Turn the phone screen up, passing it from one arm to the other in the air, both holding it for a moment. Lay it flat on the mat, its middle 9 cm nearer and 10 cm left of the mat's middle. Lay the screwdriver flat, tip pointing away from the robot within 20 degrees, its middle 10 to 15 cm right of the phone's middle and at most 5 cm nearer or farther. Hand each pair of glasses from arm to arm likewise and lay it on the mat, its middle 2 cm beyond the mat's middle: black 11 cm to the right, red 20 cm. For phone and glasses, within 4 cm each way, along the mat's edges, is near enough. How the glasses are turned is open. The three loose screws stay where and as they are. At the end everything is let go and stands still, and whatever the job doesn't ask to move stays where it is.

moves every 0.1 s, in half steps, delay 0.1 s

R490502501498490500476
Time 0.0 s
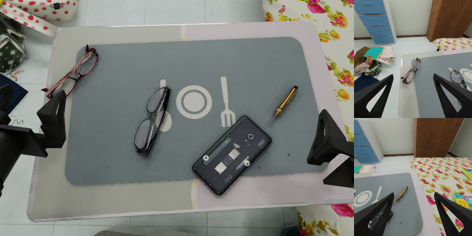C573 R564590278512536593599499488089e539581121 L441595290512538592599501487089e426580132

R482504502496480500476 L504498500
R474504505496472500488 L504498500
R473506507496468500500 L502498500
R469508508494462499500
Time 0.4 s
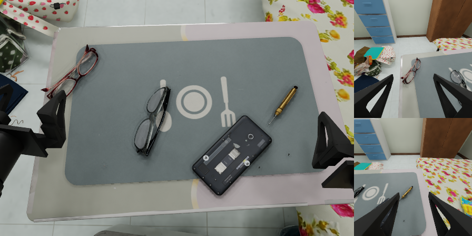C573 R559590279498537593600500502065e547581121 L441595290512538592599501487089e426580132

R469508508494460499500
R469506510494460497500
R467506510494462497500
R467506510494460497500
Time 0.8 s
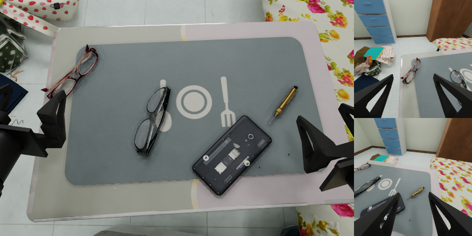C573 R551592280472541587595500531065e563580125 L441595290512538592599501487089e426580132

R469504510494460497500
R471504511494460497500
R469504514496460496500
R469504514496460496500
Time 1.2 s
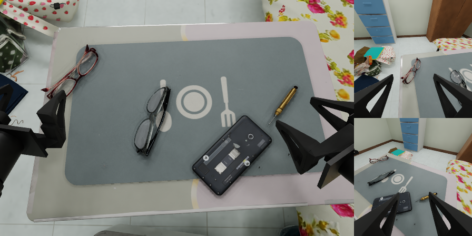C573 R542593281448545573582502557065e579578133 L441595290512538592599501487089e426580132

R471502513495462495500
R474500515497462494500
R472500515497460494500
R472502517497460494500
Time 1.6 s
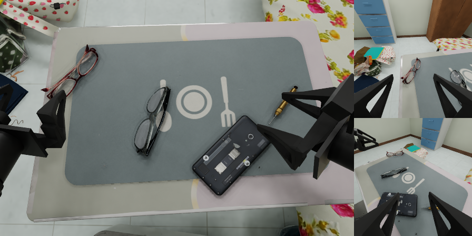C573 R535595281433548556565503576065e591576144 L441595290512538592599501487089e426580132

R474498519499462494500
R474498519499462494500
R472500519499462492500
R472498521499462492500
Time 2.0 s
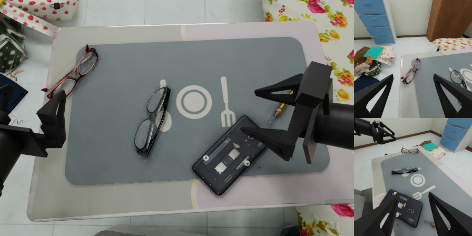C573 R526597282420552529537505593065e599573162 L441595290512538592599501487089e426580132

R472496521501462494500
R473496523501462494500
R470498522501460494500
R468496522501460494500
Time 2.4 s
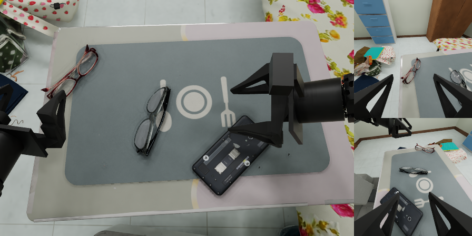C573 R520599283417556504509505599065e601571178 L441595290512538592599501487089e426580132

R465494524501462494500
R462494523503462494500
R462496523503460494500
R462496521503460494500
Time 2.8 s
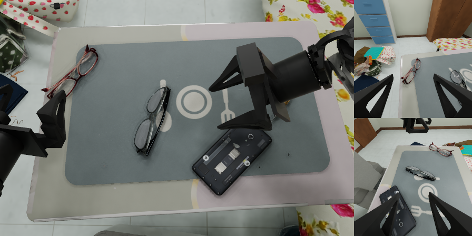C573 R514600284421559483484506598065e598570193 L441595290512538592599501487089e426580132

R460494523504462496500e479472593
R458494521504462496500e481464595
R462494521503458494500e475460598
R465492524503456494500e463462597
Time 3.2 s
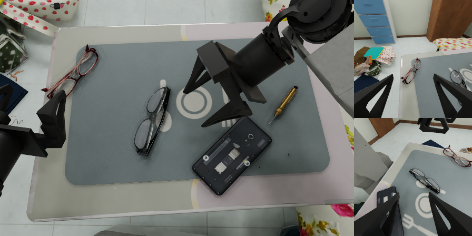C573 R505603284433562460454507589065e592566210 L441595290512538592599501487089e426580132

R461490527505456495500
R452488524505458495500
R452492520505460495500e449460583
R455498515504462496500e461450581
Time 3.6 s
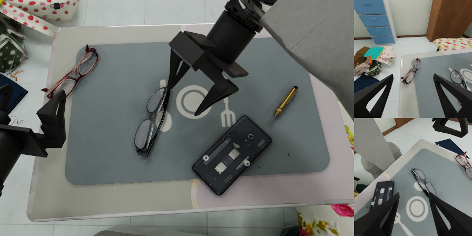C573 R499603288449566444430507571065e584559226 L441595290512538592599501487089e426580132

R461498515504460496500e466436587
R469490526508464497500
R467486528508464497500e459424583
R469492524506470497500e458432573
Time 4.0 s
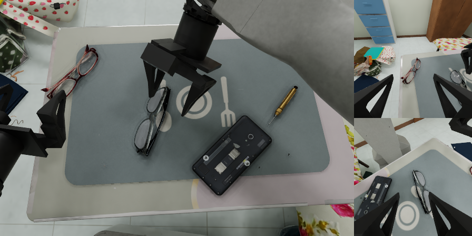C573 R494606287465567435416508554065e578551238 L441595290512538592599501487089e426580132

R468498520506472497500e457442561
R478492519506484497500
R482494514504492500500
R489504507502492500500e485472524
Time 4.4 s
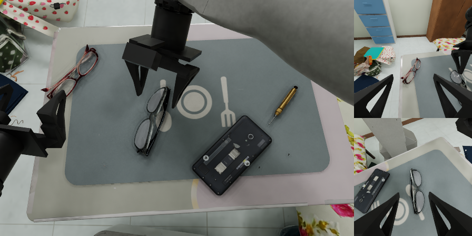C573 R489607290478570432408509538065e571541249 L441595290512538592599501487089e426580132

R490512503502492500500e485466526
R495502505502494498500
R490490515
R489500507502498502500
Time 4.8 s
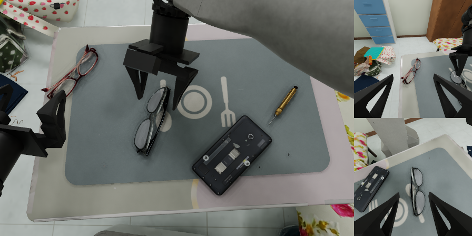C573 R488609290481570431406509534065e569537252 L441595290512538592599501487089e426580132

R492512501e488484514
R494508499500498498500e491482513
R496498502
R491486511
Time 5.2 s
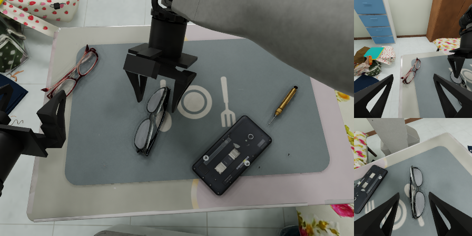C573 R488612289482570431406509533065e568536254 L441595290512538592599501487089e426580132

R495492507
R496498502
hold
hold
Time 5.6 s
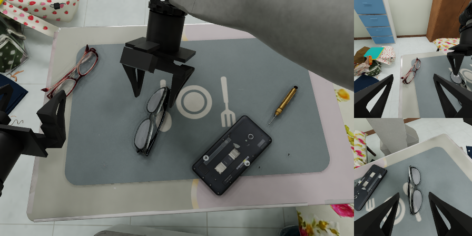C573 R487610291482570431406508534065e567535254 L441595290512538592599501487089e426580132

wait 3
R502504498
R503510494500498500500
R502510496
R502510496
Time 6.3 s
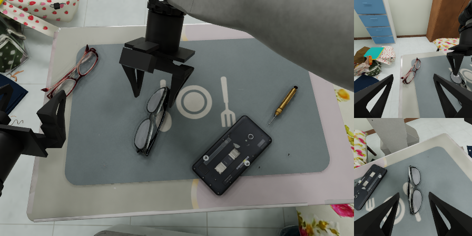C573 R487610291482571431406509533065e567535254 L441595290512538592599501487089e426580132

R501514494
R501514492
R501514494
R500516496
